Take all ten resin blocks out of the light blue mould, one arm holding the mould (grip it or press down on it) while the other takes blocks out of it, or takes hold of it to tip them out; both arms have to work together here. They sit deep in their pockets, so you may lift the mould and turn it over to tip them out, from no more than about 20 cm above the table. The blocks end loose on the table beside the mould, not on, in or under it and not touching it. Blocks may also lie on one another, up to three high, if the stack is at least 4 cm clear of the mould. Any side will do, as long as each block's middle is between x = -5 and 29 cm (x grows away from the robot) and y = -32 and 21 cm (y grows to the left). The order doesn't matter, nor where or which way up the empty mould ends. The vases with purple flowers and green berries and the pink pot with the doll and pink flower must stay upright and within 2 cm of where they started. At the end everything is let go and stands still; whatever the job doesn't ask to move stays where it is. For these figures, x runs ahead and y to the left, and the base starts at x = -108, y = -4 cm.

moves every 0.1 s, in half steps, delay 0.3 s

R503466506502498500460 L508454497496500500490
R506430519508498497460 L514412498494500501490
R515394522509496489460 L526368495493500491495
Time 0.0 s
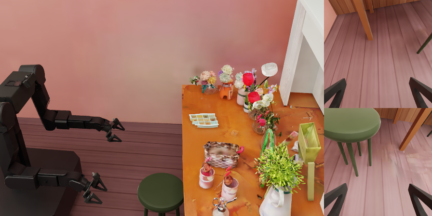C535 R429876583583554483488486402099e312853589 L442879715584555499489515402100e327853734

R518382520507496487479 L534352496495498489500
R518380520507498487495 L528360495495496491500
R517380522509496489500 L523366489493498489500
R515378523509496489500 L520368484491498489500
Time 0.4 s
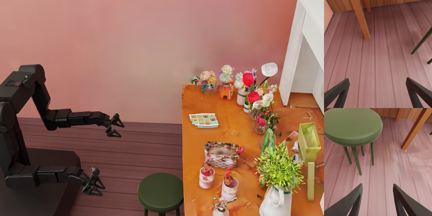C535 R429867585581556486490490401046e313853589 L443866712581558496487510401089e330853734

R516372520509496487500 L517370476491496491500
R515368524511496487500 L516372464491496489500
R515366524509496487500 L513376458490498487500
R514364531511496487500 L509388455493500489500
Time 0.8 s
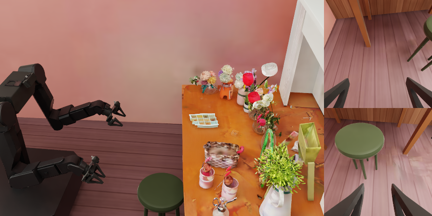C535 R431847588582556490491495401043e320852588 L446843710583556495489507401089e339851732

R514366531511496487500 L507396451495500489500
R514366531511496487500 L504406445495500489500
R511370529511496489500 L502414443495500489500
R509384527511496489500 L498434448495500491500
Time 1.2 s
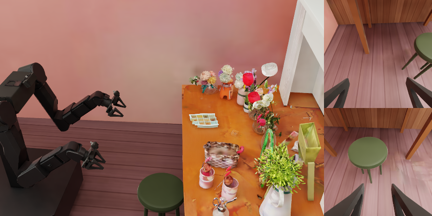C535 R433825592584554495494501400043e331849588 L449822704585552494491503400089e350849725

R509400525509496489500 L497448454495500493500
R507414523509496491500e557462490 L496458460497498494500e526486481
R504442518505496493500e534472482 L499468472e522486498
R502440522499494494500 L499468470501502494500
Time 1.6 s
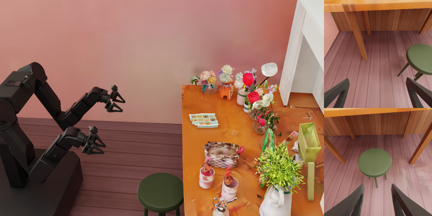C535 R435803596586551499495507400043e346843589 L449808695588547494493501400089e358846718

R502434518504496496500 L495472472499498494500
R507410523505494491500 L494468462497498492500
R501438506491496493500e527414382 L494474464497502494500
R500444504491498493500 L494474462497500494500e517488488
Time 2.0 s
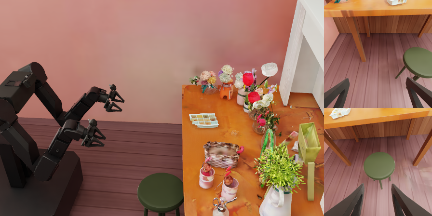C535 R436793599587550504496515401043e354837586 L449804691589544496495501400089e362844715

R502444532506494497500 L493472458499494492500e518488484
R506416532501492494500e544376427 L492468445503498492500
R502436502493498493500e523402435 L493482460
R501448508496498496500 L493486457497498494500
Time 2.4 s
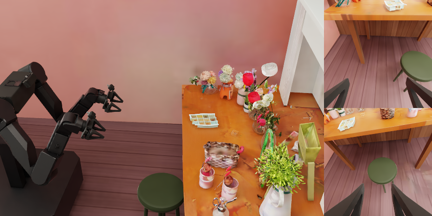C535 R436781600588547507497519402043e360821567 L448800685591541497497500400089e363844711

R501452524502494502500 L490484451499492492500
R505424526503494494500 L488492429498498496500e513488468
R505440511499498492500 L494500446e517486494
R505468506e508442479 L500500468506498497500
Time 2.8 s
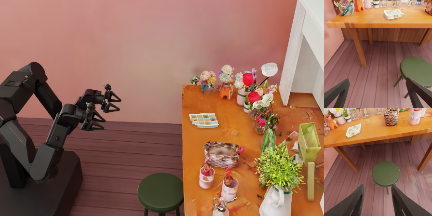C535 R437769602588546509500520402043e365804557 L446795679594535502502500400089e365842707

R505476509502498502500e506438479 L502498482506492495500
R504456504 L498506466
R503466506 L496506462500500500500e513490494
R505482509 L497504470e517488504
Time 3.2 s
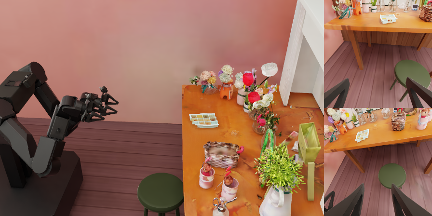C535 R437759606589544513503523403043e370792555 L444794671595531503504499400089e366841702

R505484509e500454486 L502500480508498499500
R503482510502498500500e496446482 L506500495506494499500
R500478500 L503504488
R500484502 L500502486502498500500e515490506
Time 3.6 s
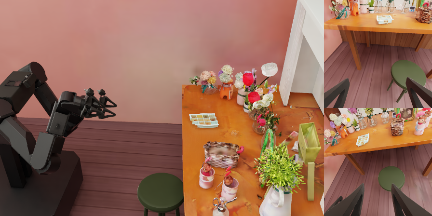C535 R438753606589543513503523403043e370785553 L442794665595530503504498400089e367840700

R503486508 L500502482e517488506
R503492508e497466490 L505498487506500497500
R503494508e495470491 L506504503506498499500
R500496498 L507506505506498501500
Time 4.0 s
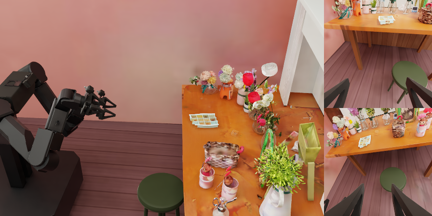C535 R438750606590542513503524403043e370778551 L442794663595530505506497400089e368840700

L507504505
R498498504 L507504505
R498498504 L507502505
L504502504
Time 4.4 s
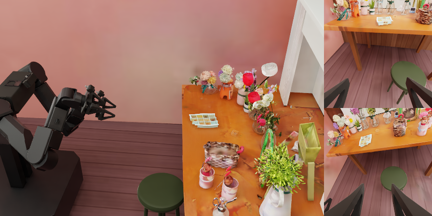C535 R438750607589543514504524403043e370775550 L441793662596529505506498400089e369839700

hold
hold
hold
hold
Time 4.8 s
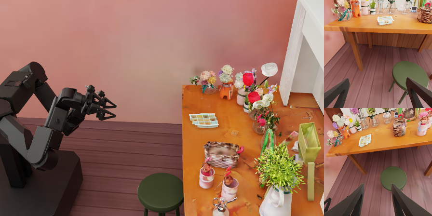C535 R438750607589543514503524403043e370775550 L442794662595529506506500400089e369839701

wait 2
B505500500
B510500500
B515500501
B519500501
B520500500
B520499500
B520499501
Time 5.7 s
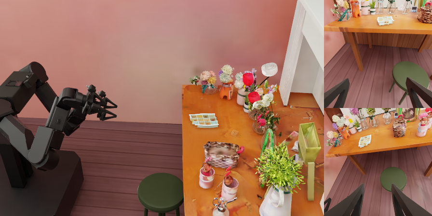C535 R440750607589543514503523403043e372774550 L444794662595529506506500400089e371839701

B520499501
B520499501
B520499501
B520499501
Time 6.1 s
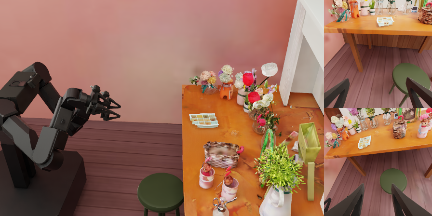C535 R445750606589543514503523403043e377774549 L449794662595529506506500400089e376839700

B520499501
B520499501
B520499501
B520499501
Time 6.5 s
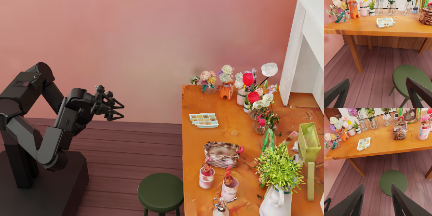C535 R450750606589543514504523403043e382774549 L454794661595529506507500400089e381839700

B520499501
B520499501
B520498501
B520498501
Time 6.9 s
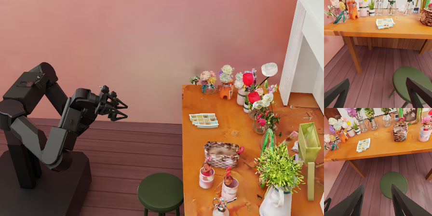C535 R455750606589543514504523403043e387774548 L459794661595529506507500400089e386839699

B520498501
B520499501
B520499501
B520499501
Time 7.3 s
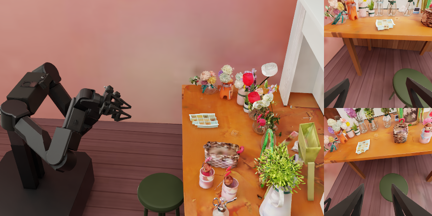C535 R460750605589543514504523403043e392774548 L464794660595529507507500400089e390839699

B520499501
B520499501
B520499501
B520499501
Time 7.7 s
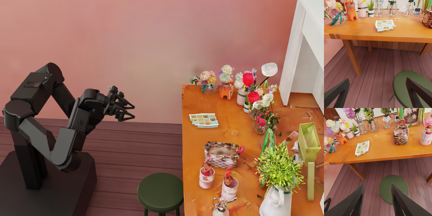C535 R465750605589543514504523403043e397774547 L469794660595529507507500400089e395839698

B520499502
B520499501
B520498501
B520498501
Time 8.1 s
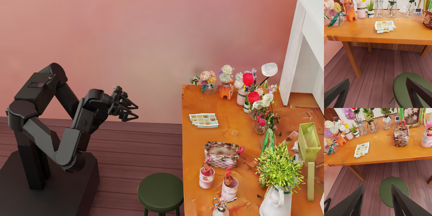C535 R470750605589543514504523403043e402774547 L473794660595529507507500400089e400839698

B520498501
B520499501
B520499501
B519499501
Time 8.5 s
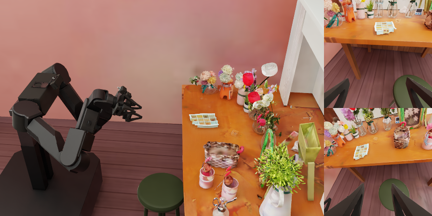C535 R475750604589543514504523403043e407774546 L478794659595529507507500400089e405839697

B519499501
B519499501
B520499501
B520499502
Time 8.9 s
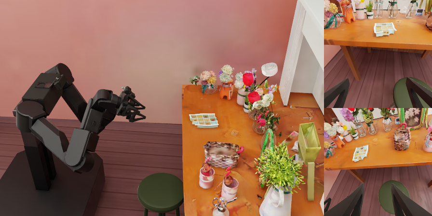C535 R480750604589543515505523403043e412774546 L483794659595529507507500400089e410839697

B520499502
B520499501
B520499501
B520499501
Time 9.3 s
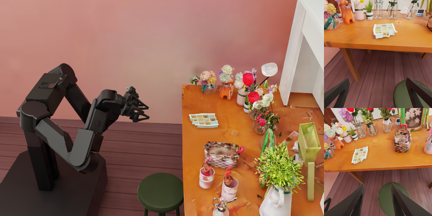C535 R485750603589543515505523403043e417774545 L488794659595529507508500400089e415839696

B520498501
B520498501
B520498501
B520499501
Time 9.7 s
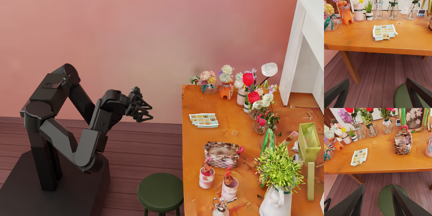C535 R490750603589543515505523403043e422774545 L493794658595529508508500400089e419839696

B520499501
B520499501
B520499501
B520499501
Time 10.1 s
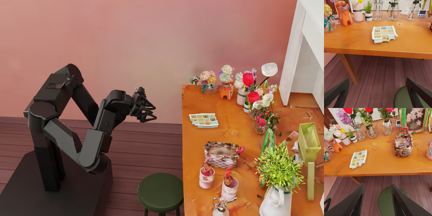C535 R495750603589543515505523403043e427774544 L498794658595529508508500400089e424839695

B520499501
B520499501
B520499501
B520499501
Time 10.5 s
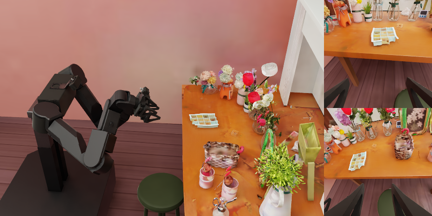C535 R500750602589543515505523403043e432774544 L503794658595529508508500400089e429839695

B520499501
B520499501
B520499501
B520499501
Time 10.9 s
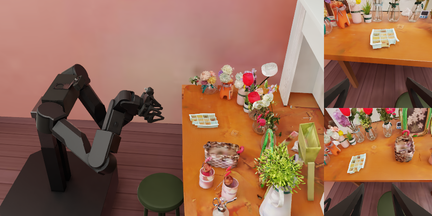C535 R505750602589543515505523403043e438774544 L508794657595529508508500400089e434839694

B520499502
B520499501
B520499501
B519499501
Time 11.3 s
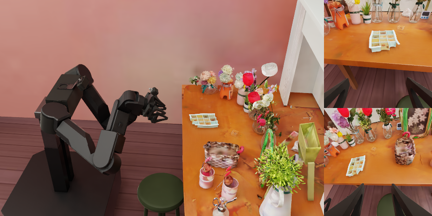C535 R510750602589543515505523403043e443774543 L513794657595529508508500400089e439839694

B519499501
B519499501
B520499501
B520499501
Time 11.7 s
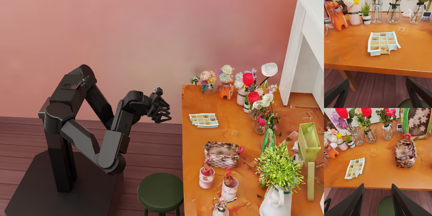C535 R515750602589543516506523403043e448774543 L517794657595529508509500400090e444839694

B520499501
B520499501
B520499501
B520499502
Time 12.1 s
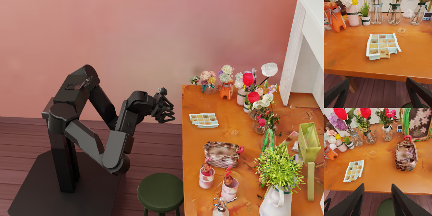C535 R520750601589543516506523403043e453774542 L522794656595529508509500400090e448839693

B520499502
B520499501
B520499501
B520499501
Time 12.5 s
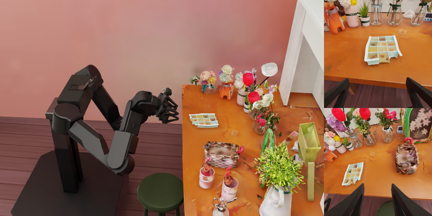C535 R525750601589543516506523403043e458774542 L527794656595529509509500400090e453839693

B520499501
B520499501
B515499501
B510499501
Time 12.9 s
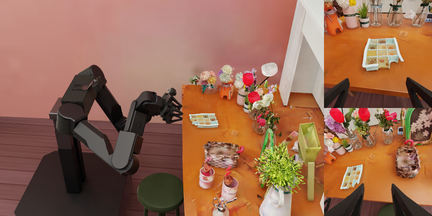C535 R530750601589543516506523403043e463774542 L532794656595529509509500400090e458839692

B505499500
hold
hold
hold
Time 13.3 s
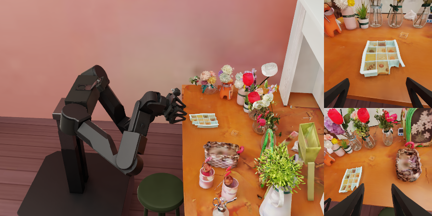C535 R534750601589543516506523403043e467774541 L536794656595529509509500400090e462839692

L515518507497494510500
L531536511496490520500
L545538512496490520500
L543528504495494514500
L530520496495498508500
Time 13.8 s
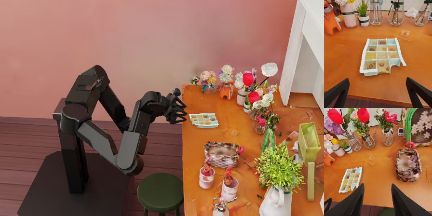C535 R534750600589543516506523403043e467774541 L538796657594533511511500401090e462838692

L523514492496500504500e516486503
L521510490e519484506
L524502494
L520508498
